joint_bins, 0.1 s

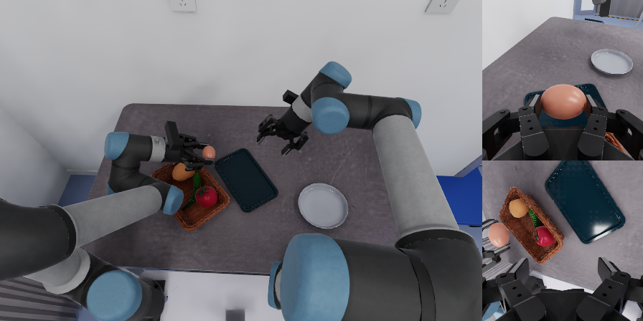R joints -190 -98 109 -87 -62 -7, 410 -117 283, -13 50 -86, -13 -87 -48, 85. L joints -204 -89 139 -186 -128 30, 421 92 232, 27 -79 -55, -95 -33 0, 53. Camera -86 -33 967, 55 1 -84, 0 -100 -2

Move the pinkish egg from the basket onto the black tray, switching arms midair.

133 135 126 127 139 118 255 128 128 128 128 128 128 37
